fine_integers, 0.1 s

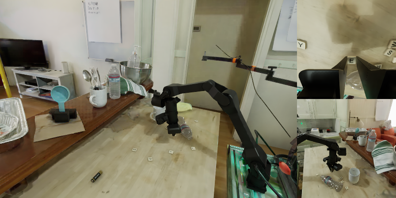R 377 -118 36, -15 -7 -99, 38 -93 1, 16. Camera 226 614 536, 35 -85 -39, -92 -40 4
37694,-11813,3593,30355,5927,-2476,1558

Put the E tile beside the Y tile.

36991,-7870,3193,30965,3259,-2465,1189
